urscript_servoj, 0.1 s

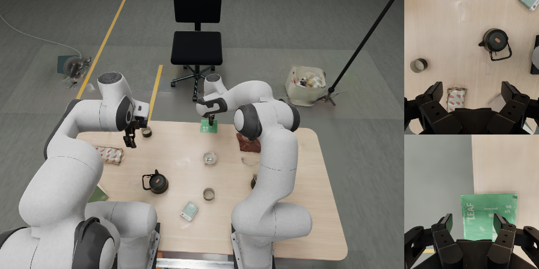R joints -2 42 19 -99 -21 138 79, 643 -87 36, 0 -3 -100, -99 10 -1, 62. L joints -1 -39 1 -152 1 113 45, 337 251 315, 0 0 -100, -100 0 0, 85. Camera -178 -17 1121, 55 -1 -84, 0 -100 1
servoj([-0.0418, 0.7392, 0.3290, -1.7330, -0.3722, 2.4091, 1.3760]) # right
rq_move(70) # right
servoj([-0.0121, -0.6874, 0.0159, -2.6592, 0.0119, 1.9698, 0.7789]) # left
rq_move(0) # left

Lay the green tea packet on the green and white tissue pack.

servoj([-0.0382, 0.9419, 0.3753, -1.3575, -0.2711, 2.0289, 1.2208]) # right
rq_move(69) # right
